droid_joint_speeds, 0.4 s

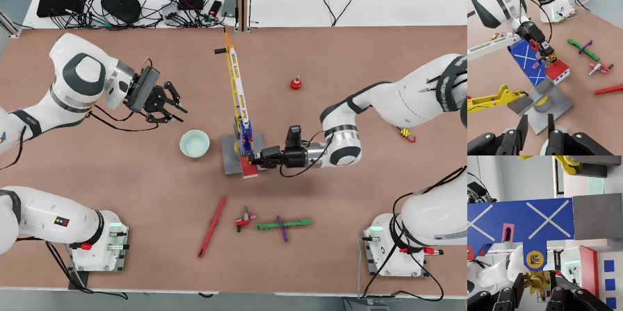R joints -4 23 46 -152 123 109 -86, 215 -23 192, -8 100 0, -4 0 -100, 35. L joints -16 -27 -11 -150 -59 119 130, 313 196 317, -15 -71 -69, -86 43 -26, 28. Camera -124 9 1060, 38 3 -93, 2 -100 -3

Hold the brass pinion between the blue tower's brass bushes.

[0.01, 0.02, -0.01, 0.05, -0.02, 0.03, 0.02, 1.00, 0.00, 0.00, 0.00, 0.00, 0.00, 0.00, 0.00, 0.68]
